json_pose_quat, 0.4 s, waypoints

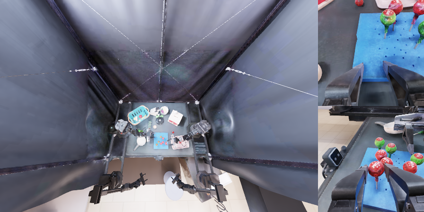R -173 -78 95, -23 95 -22, 97 23 -2, 24. L -71 60 32, 4 -90 -44, -100 -4 -1, 31. Camera -252 44 1246, 44 -3 -90, 0 -100 3
{"right": {"position": [-0.173, -0.078, 0.095], "rotation": [0.495, -0.489, -0.609, -0.380], "gripper": 0.024}, "left": {"position": [-0.071, 0.060, 0.032], "rotation": [0.363, 0.612, -0.588, 0.384], "gripper": 0.031}}

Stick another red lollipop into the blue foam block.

{"right": {"position": [-0.173, -0.076, 0.090], "rotation": [0.495, -0.490, -0.607, -0.382], "gripper": 0.009}, "left": {"position": [-0.070, 0.062, 0.030], "rotation": [0.358, 0.615, -0.592, 0.379]}}
